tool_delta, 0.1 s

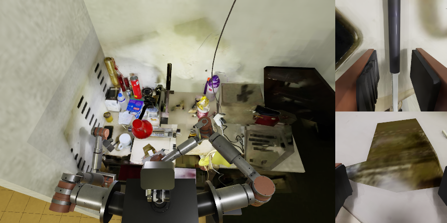R -141 1231 496, -33 73 60, 88 0 48, 71. L -471 1349 610, 6 100 6, 74 0 -67, 26. Camera 1373, -2 82 57, 100 2 0

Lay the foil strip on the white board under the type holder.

R498501502500500500501 L500500500500500500499
